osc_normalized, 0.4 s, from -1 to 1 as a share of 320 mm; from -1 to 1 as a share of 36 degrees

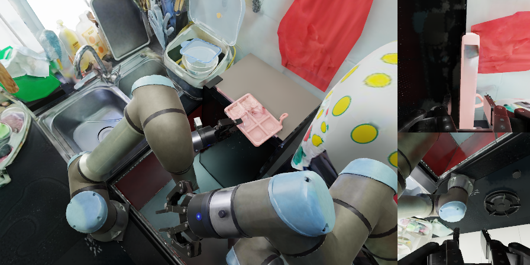R -43 26 460, -1 67 -74, -96 -21 -17, 32. L 371 -187 186, 44 -90 2, -1 2 100, 48. Camera -107 -45 970, 48 2 -88, 6 -100 1

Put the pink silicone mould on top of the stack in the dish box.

[0.000, 0.000, 0.000, 0.000, 0.000, 0.000, 0.28, 0.000, 0.001, 0.001, 0.000, 0.000, 0.008, 0.86]
